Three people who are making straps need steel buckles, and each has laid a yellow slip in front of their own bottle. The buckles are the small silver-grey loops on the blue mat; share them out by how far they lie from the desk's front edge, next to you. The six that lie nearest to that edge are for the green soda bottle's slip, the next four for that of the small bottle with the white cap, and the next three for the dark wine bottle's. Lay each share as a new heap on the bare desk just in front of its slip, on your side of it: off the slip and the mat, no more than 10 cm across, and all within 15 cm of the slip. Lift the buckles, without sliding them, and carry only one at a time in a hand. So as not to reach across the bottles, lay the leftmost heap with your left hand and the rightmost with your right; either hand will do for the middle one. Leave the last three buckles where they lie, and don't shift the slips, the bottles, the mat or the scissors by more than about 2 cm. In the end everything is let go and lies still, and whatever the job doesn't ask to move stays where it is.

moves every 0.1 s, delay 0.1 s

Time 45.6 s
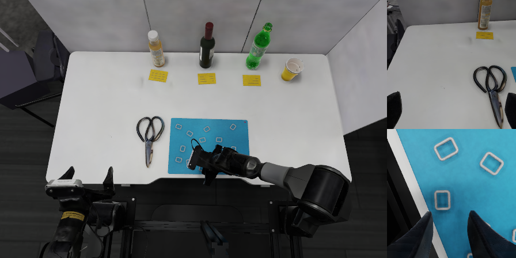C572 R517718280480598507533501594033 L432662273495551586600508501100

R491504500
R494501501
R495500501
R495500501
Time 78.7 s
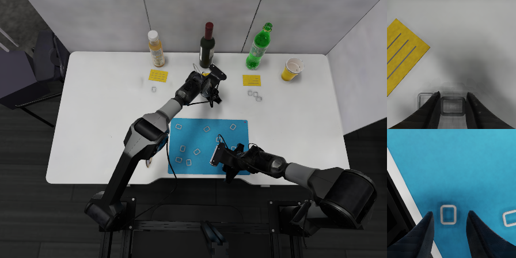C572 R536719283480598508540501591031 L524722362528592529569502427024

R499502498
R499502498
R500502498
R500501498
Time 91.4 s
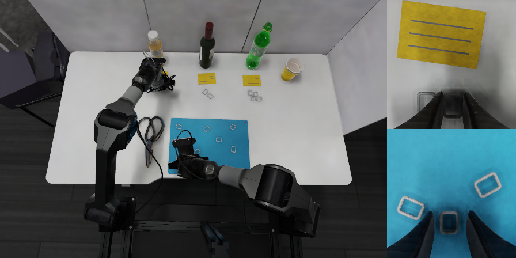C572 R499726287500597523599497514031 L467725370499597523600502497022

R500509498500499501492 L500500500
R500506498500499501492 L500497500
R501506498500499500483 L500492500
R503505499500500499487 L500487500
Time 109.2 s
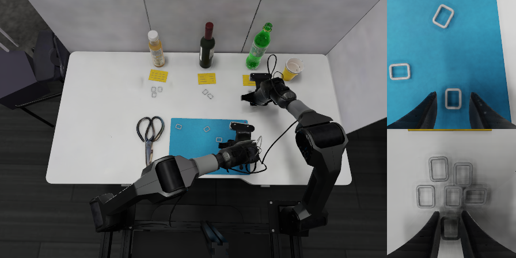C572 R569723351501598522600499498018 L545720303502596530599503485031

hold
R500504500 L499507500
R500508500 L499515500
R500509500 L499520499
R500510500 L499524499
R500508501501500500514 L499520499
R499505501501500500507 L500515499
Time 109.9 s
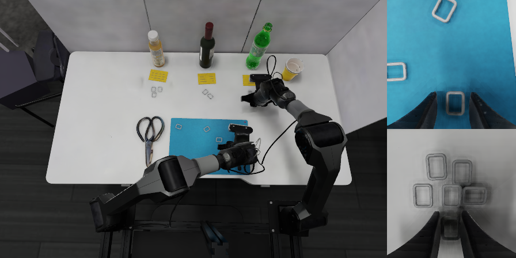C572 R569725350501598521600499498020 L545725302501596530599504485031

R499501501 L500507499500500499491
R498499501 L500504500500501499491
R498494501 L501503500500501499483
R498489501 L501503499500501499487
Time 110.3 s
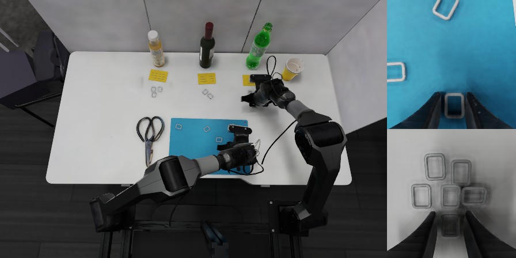C572 R569725350502598521600499498026 L544726303500595530599505485019

R498484501 L502503499499501499492
R498480501 L502502499499501499492
R496479500502498501506 L501501499500501499492
R494480500502496501506 L501499499
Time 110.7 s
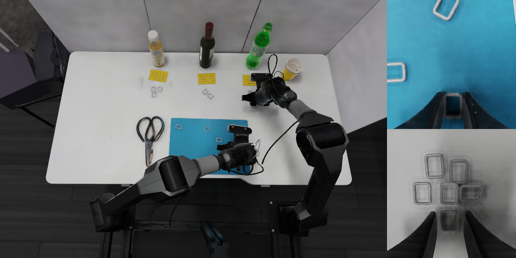C572 R570722350502598521600498498027 L544726303500595530599505485018

R492482497501494501500 L501493499
R490484494501492501500 L501486499
R486486491501489501500 L495477504
R483488488500487501500 L489470509499500498490
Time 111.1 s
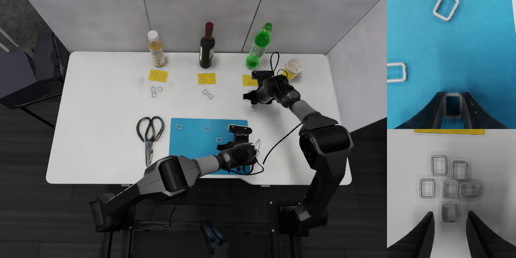C572 R569717349501598522600498503031 L544725303500595530599505485018

R480492483500483501500 L470470523
R478493480500480501500 L451475535498498499490
R474495476500476501500 L437485546498497500490
R470496476501473502500 L434491550498497499490
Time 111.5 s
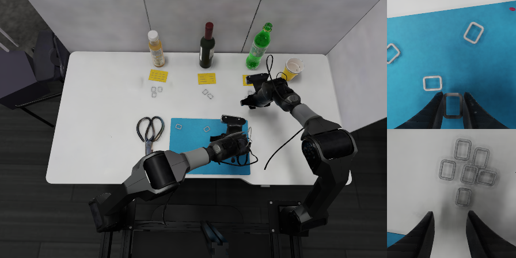C572 R565715343497598520598498521031 L534716310500596529599504486018

R464496473502467502500 L435495550498497499490
R461496469502464502500 L435497549498498498490
R455497463502458502500 L436497548499499498490
R452497459502454503500 L436497548499499498490
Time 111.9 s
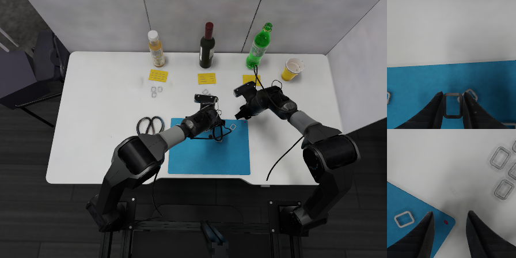C572 R555714333490598516584500554031 L511715328498596527599505491018

R449502455502450503500 L436498549499498498490
R448507453502448503500 L435499549
R452511457502453503500 L435503550500498497490
R457512461502458502500 L437509552500498497490
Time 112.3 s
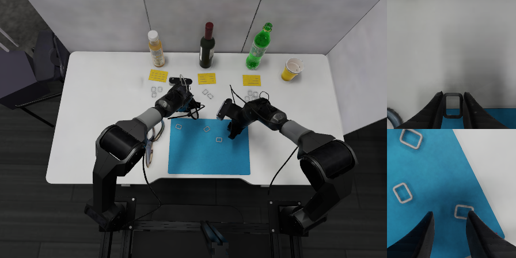C572 R539716317480598505537503593031 L486715346497597524600504495018

R469511473502470502500 L444517546
R478511481501479502500 L451521540500499498490
R488508490500489501500 L465518529
R492505495500495501500 L479514521
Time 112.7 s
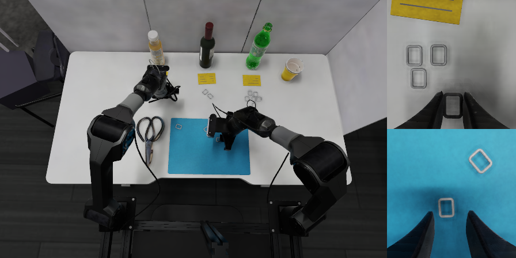C572 R532718310478598500509502600031 L468721360497597522600503498018

R495504497 L492507512
R495503498 L499502508
R495503498 L501499505
R495503498 L501498505
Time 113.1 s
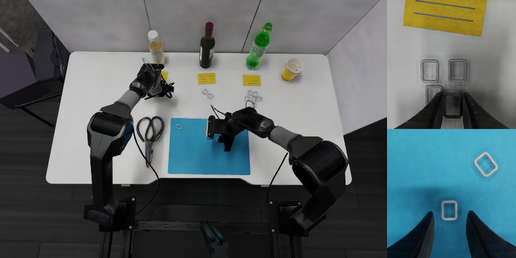C572 R532719310478598499509502600031 L466723362498597522600503497018

R495503498 L501498504
R495503498 L501498504
R497502499 L501499504
R498501499 L501499504
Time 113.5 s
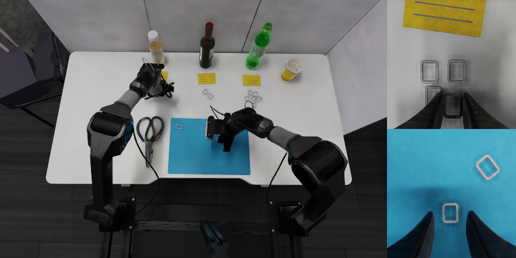C572 R531719310478597499508502600031 L466723362498597522600503497018

L501499504
L501499504
L501499504
L501498503
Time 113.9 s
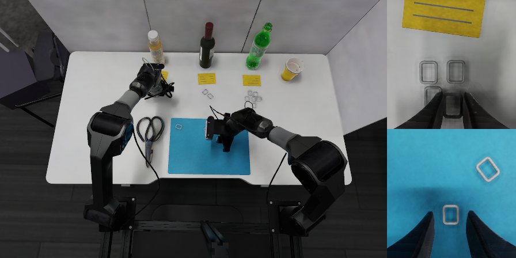C572 R530719310477597499508502600031 L466723362498597523600502497018

L500499502
hold
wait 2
R500509501 L500503501
R500517501 L500507501
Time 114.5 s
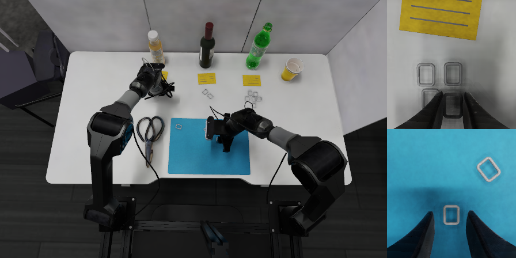C572 R530719310477597499508502600031 L467723363499597524600501497018

R501522501 L500509500
R501522501 L499509499
R501517501 L499506498499500501514
R501512502 L499504497499500501507
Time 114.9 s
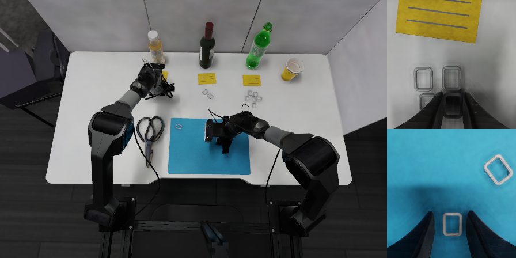C572 R530726309477597499507503600031 L467725364500597525600501496021

R501507502501500500492 L498501497
R501505502501500500492 L498498497
R501505501500500500483 L497489497
R501505502501500500486 L497480496
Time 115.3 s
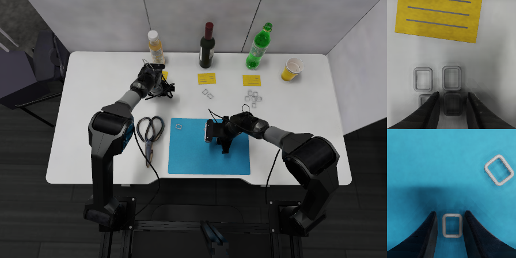C572 R530726309477597499507503600022 L467725364500597524600501496025

R501504503501500500492 L491473492
R502503504501500500493 L487470489
R502502503501500500493 L473475477499499500509
R502501503 L461484465498499500509
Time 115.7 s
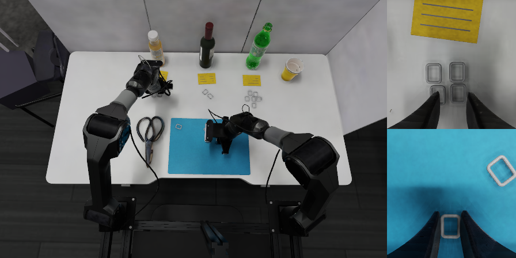C572 R530726309477597498506503600019 L464716361500597525600501496029

R501494503 L450493456498500500505
R502487503 L445496454
R499477510501504500490 L443492453
R497466518502507501490 L443487453
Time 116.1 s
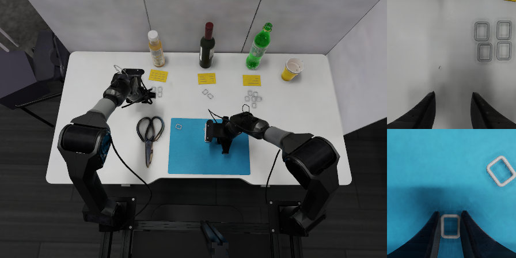C572 R530725309477597499507503600019 L445714347500597523600501497033

R491464537502515502490 L449483458
R486467552502522503490 L456482463
R483477564502528504490 L470486473
R484489568501531504490 L481490480
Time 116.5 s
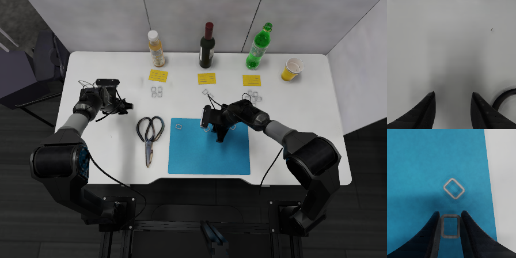C572 R524715321473596506522500598019 L430708336500597524600501498033

R485502569500533504490 L492496487
R485510570500533504490 L498499490
R487515563501530503490 L501501492
R489518556501526502490 L501501493
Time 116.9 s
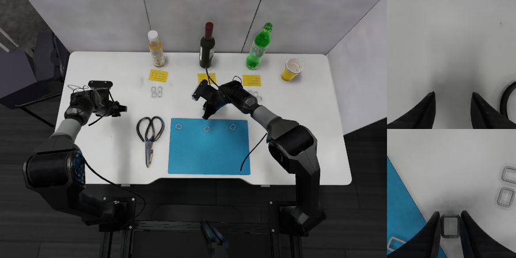C572 R517718344473595517554501584019 L427706334500597526600501496033

R494514541501519502490 L501501493
R499509529500514501490 L501501493
R502502516500508500490 L501501493
R504497509500505499490 L501501493
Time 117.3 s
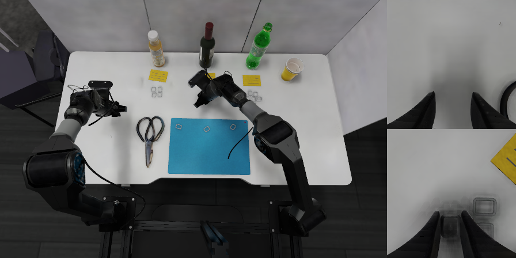C572 R513724356475594523570501572019 L427706334500597526600501496033

R505495505 L501501493
R506495505 L501501494
R506495505 L501500496
R505495504 L500500498
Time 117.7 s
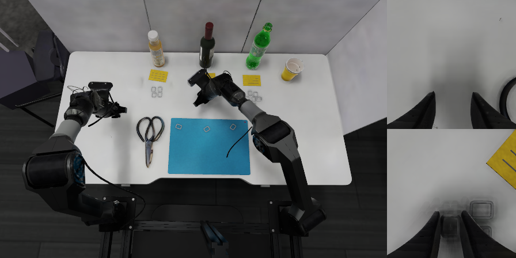C572 R513725357475594523571501570019 L427706333501597524600500496033

R505495504
R506495505
R506495505
R506495505
R505495504
R505495504
R504496503
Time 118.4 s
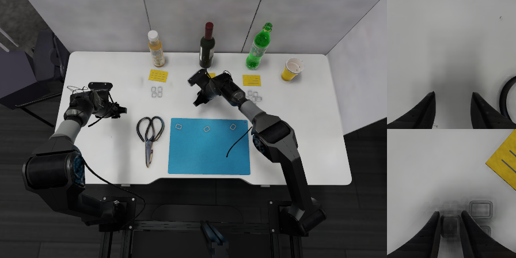C572 R513724357476594523572501570019 L427706332501597524600500496033

R504496503
R503496503
R503496503
R503496503
R503496503
R503496503
R503497502
R502498502
R502498501
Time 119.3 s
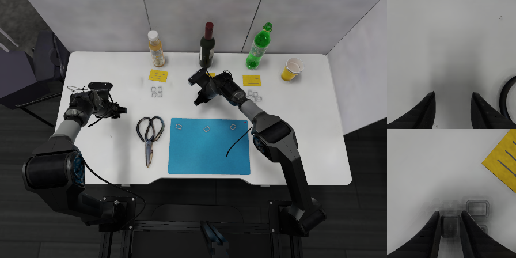C572 R514724357476594524572501569019 L427706332501597524600500496033

R501498501
R501498501
R501498501
R503502501
R504506501
R504508501
R503508501
R501505501501500501514
R500503501501499501507
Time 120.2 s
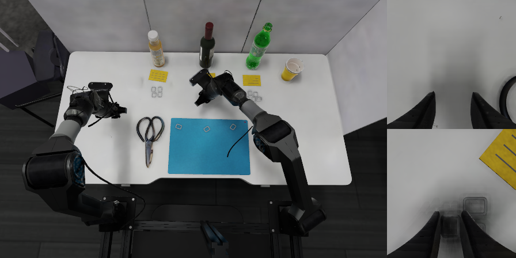C572 R515725357477594523573501569020 L427706332501597524600500496033

R500500501
R500496501
R500487501
R501479500
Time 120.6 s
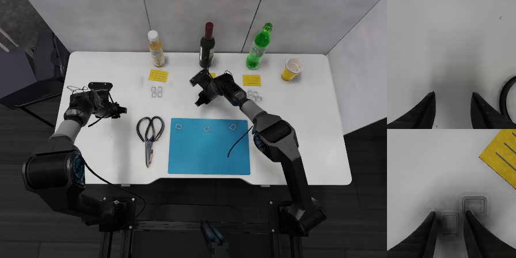C572 R515726357477595523572501569026 L427706332501597524600500496033

R509473497501502501500
R517469495501505501500
R539474488499510500510
R556480483498515500510
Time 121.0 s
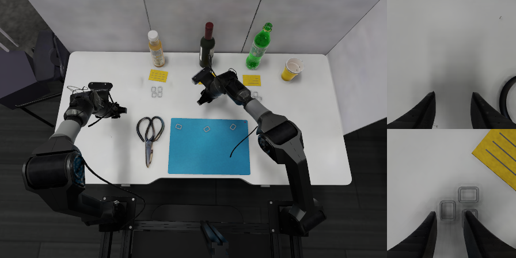C572 R519719355477595523574501567028 L427706332501597524600500496033

R573487479499519499506
R582491478500522499500
R586493477500522500500
R587495476500523500500
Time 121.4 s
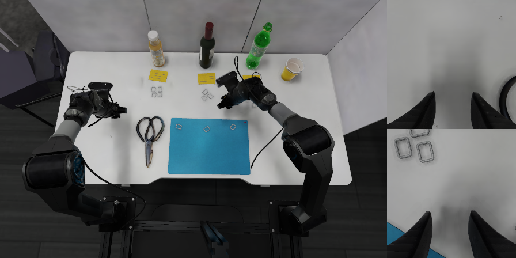C572 R543715346485596523587502550035 L427706332501597524600500496033

R586492475500522500500
R586490475499523499500
R586486474499522499500
R586483473499522499500
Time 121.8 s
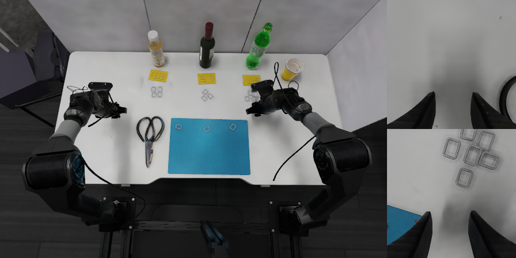C572 R575712336493597523597502522035 L427706332501597524600500496033

R577484475499519499500
R567486476498517499500
R546490480498511499500
R530493484498507499500
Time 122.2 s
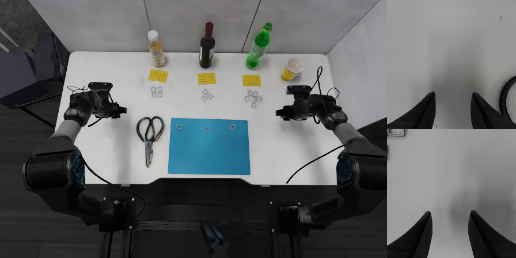C572 R599707329499597523600501499035 L427706332501597524600500496033

R514496490
R505498494
R502499495
R501499496
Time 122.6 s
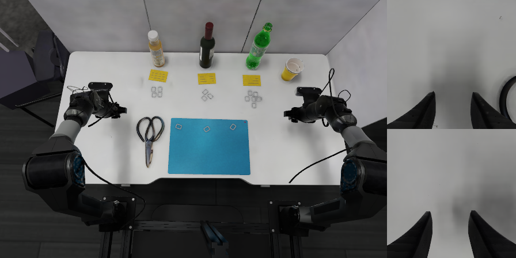C572 R602707327500598522600501497035 L427706332501597524600500496033

R500499496
R500499496
R500499496
R500499496
R500499496
R500499496
R500500497
R500500498
hold
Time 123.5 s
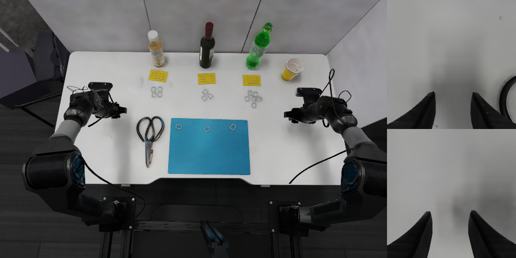C572 R602706327500598522600501497035 L427706332501597524600500496033

hold
hold
hold
hold
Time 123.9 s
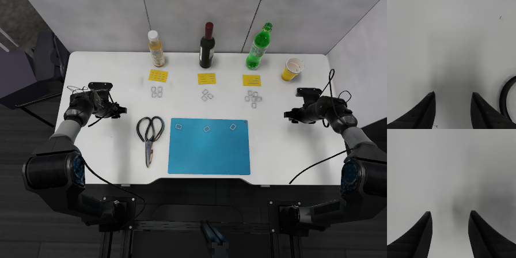C572 R602706326500598522600500497035 L427706332501597524600500496033

hold
hold
hold
hold
